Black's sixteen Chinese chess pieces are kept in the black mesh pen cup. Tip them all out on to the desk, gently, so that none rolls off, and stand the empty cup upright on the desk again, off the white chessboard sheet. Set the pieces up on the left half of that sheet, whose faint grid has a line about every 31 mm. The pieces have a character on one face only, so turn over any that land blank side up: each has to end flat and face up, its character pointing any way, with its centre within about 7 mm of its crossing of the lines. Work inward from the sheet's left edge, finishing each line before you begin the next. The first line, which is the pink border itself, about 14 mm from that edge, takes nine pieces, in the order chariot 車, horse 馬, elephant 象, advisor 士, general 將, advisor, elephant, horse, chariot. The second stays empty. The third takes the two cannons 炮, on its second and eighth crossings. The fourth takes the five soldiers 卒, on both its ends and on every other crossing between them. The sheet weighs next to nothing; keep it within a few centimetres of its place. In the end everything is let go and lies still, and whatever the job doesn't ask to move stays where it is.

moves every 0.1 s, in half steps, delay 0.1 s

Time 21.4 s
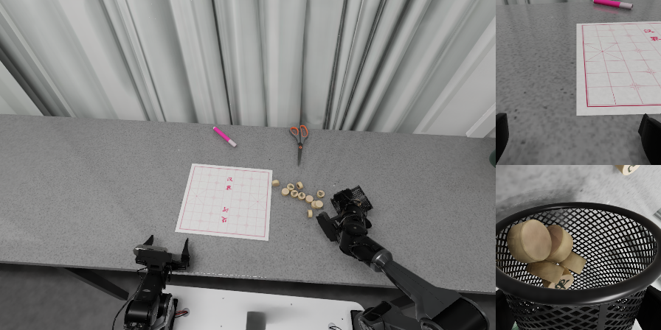C556 R586708355538558572446450568084 L440718329508534594599508489100

R579492473489502445490
R573490474491504444490
R569488474493504446490
R566482472495504444490
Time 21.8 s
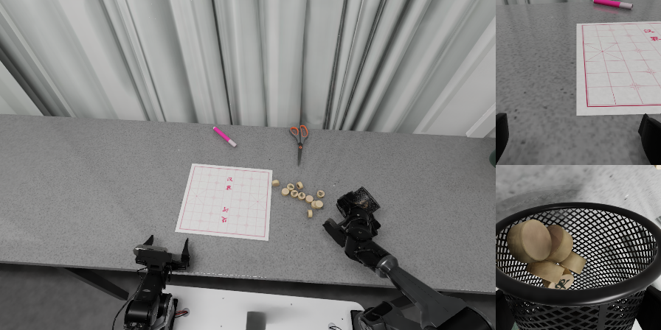C556 R590707353540554574433462564084 L440718329508534594599508489100

R566476470494506442490
R567468474497510450490
R565462478498514460490
R561472480498516466490
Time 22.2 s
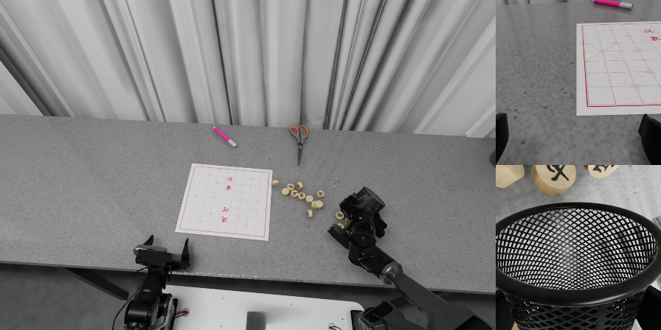C556 R592704351542549577424472559084 L440718329508534594599508489100

R557482485498520470490
R555490485498522474490
R555490487499522476490
R553492487499522476490
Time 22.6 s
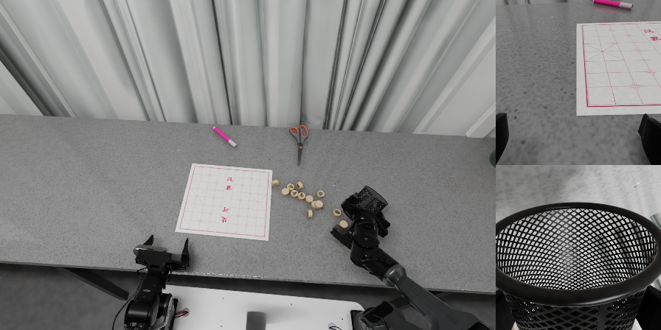C556 R592702350542548577423474558084 L440718329508534594599508489100

R553492487498522474490
R549492487499520476490
R541494487499516480490
R533498488497514486490
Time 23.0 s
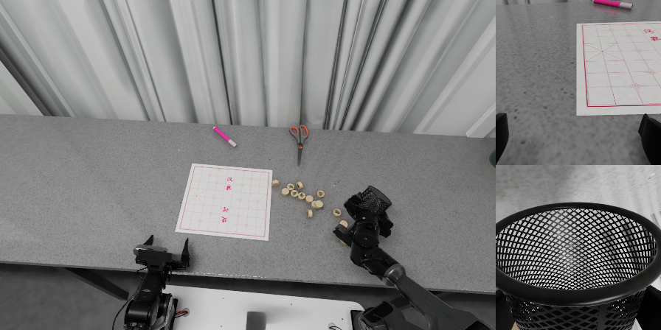C556 R595701350547545576424478561084 L440718329508534594599508489100

R525500490497512490490
R519502491498508494490
R512502493498506496490
R508502496
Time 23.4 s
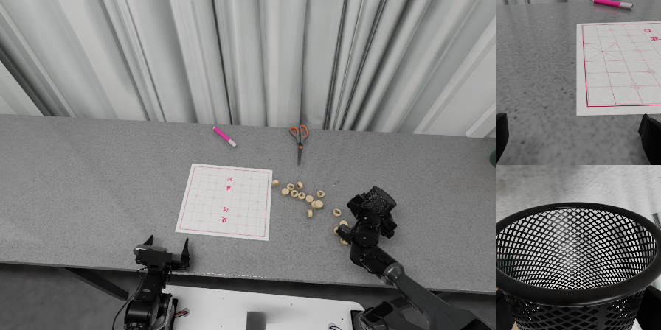C556 R598700349552544573426481564084 L440718329508534594599508489100

R504500498
hold
hold
hold
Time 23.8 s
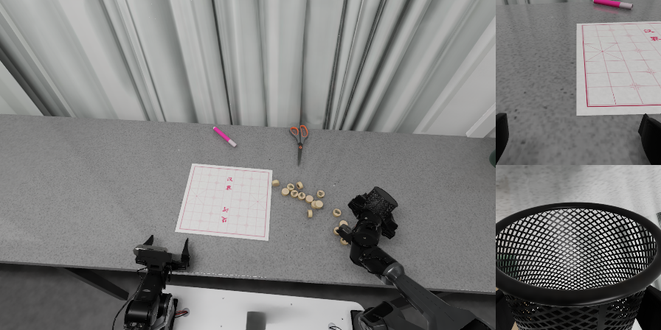C556 R599700349554543572426482565084 L440718329508534594599508489100

R496498496507500516490 L504496502494502500460
R494494492512502531490 L510494503490506501460
R487488491519502543490 L514488505486508501460
R481486491521502551490 L518478505488510501471
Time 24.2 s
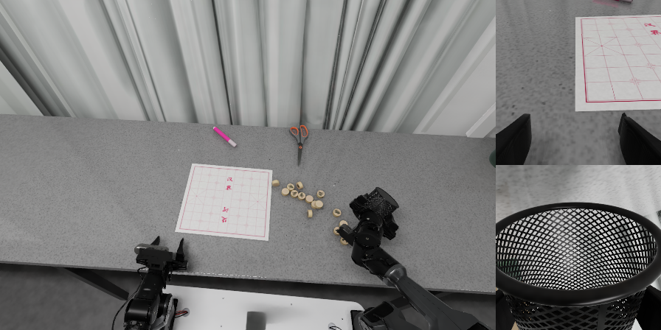C556 R599700348552545573429476566084 L441719329509538592599508487059

R476484493521500553490 L518474507488510501484
R472484496521500553490 L519474509486510501500
R468484498521498555490 L521476511486510501500
R464482502523498555490 L521476513486510499500
